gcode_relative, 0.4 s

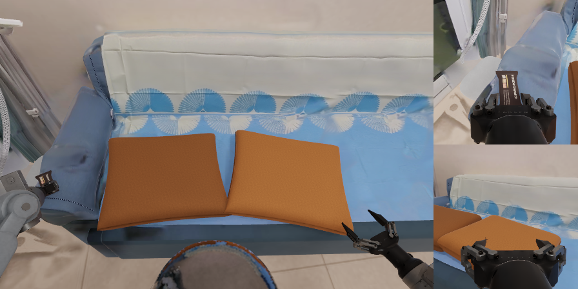R 297 -448 263, 89 37 -28, 40 -92 3, 102. L 438 600 196, 60 34 -72, 50 -87 1, 48. Camera 2 4 1020, 61 -2 -79, -1 -100 2

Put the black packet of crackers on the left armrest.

T1 G91 G1 X9.0 Y19.2 Z-3.7 A-0.2 B0.2 C0.3 S101.0
T2 G91 G1 X0.3 Y-0.4 Z1.6 A0.1 B-0.3 C-0.1 S68.6
